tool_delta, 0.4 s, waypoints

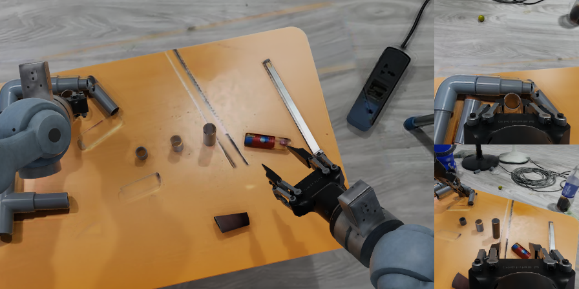R 96 953 257, -47 61 63, 80 -1 60, 48. L -266 1061 401, -6 87 50, 99 0 12, 26. Camera 1084, 0 96 28, 100 0 0

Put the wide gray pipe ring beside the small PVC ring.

R500500500500500500501 L510499480500499500474
